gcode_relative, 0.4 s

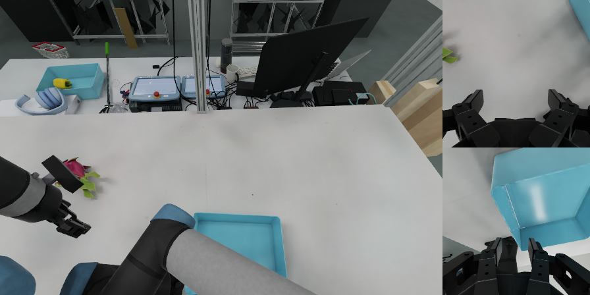R 158 42 169, -10 -70 -71, 95 -29 15, 37. L 328 335 298, -2 -1 -100, -66 -75 2, 85. Camera 191 -10 812, 54 -5 -84, -6 -100 2

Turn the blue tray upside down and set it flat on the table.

T1 G91 G1 X-12.4 Y26.6 Z-10.2 A-1.5 B3.6 C7.3 S36.4
